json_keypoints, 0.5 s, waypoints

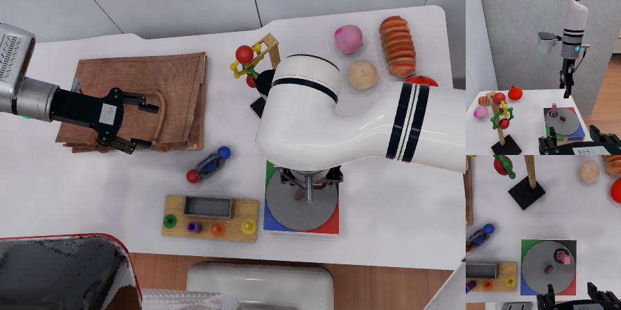R 252 -194 218, 0 0 -100, 3 -100 0, 54. L 318 61 326, -9 -85 -52, -100 6 7, 54. Camera 134 -204 831, 25 23 -94, 5 -97 -22
{"right": {"points": [251.8, -193.5, 338.3, 250.8, -157.0, 218.2, 253.0, -230.5, 218.4]}, "left": {"points": [329.3, 162.7, 388.3, 281.6, 63.0, 328.8, 354.9, 58.2, 323.7]}}

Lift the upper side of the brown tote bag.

{"right": {"points": [251.7, -193.8, 338.2, 250.6, -157.1, 218.1, 252.8, -230.7, 218.2]}, "left": {"points": [263.6, 149.0, 370.1, 215.1, 102.1, 264.3, 288.3, 102.0, 256.3]}}
